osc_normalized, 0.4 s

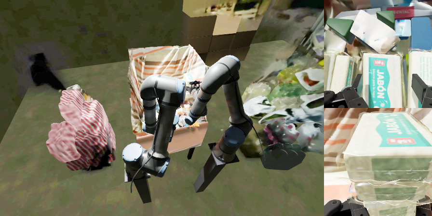R 599 -208 150, 94 1 -33, 0 -100 0, 58. L 380 64 -42, 57 14 -81, 8 -99 -11, 72. Camera -386 208 1004, 66 -12 -74, -17 -99 0

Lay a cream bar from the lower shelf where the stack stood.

[0.000, 0.000, 0.000, 0.000, 0.000, 0.000, 0.20, 0.046, 0.091, -0.153, 0.005, -0.024, 0.000, -0.65]
